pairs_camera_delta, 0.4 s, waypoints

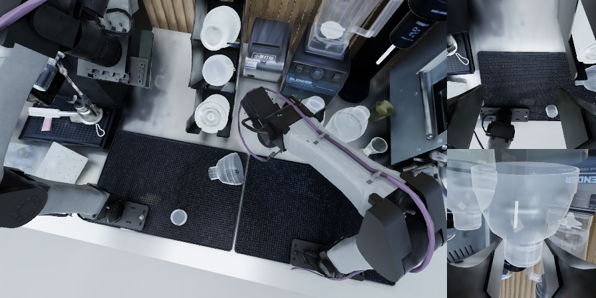R 237 -111 625, 66 -31 69, -64 -70 30, 43. L -204 -152 516, 10 -13 99, 98 19 -7, 87. Camera 740, 0 -32 -95

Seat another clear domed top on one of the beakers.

R: position x=+0 y=-5 z=+4 rotation rx=+2.0 ry=-0.2 rz=+0.6 grip=-43 | L: position x=+0 y=+0 z=+0 rotation rx=+0.0 ry=+0.0 rz=+0.0
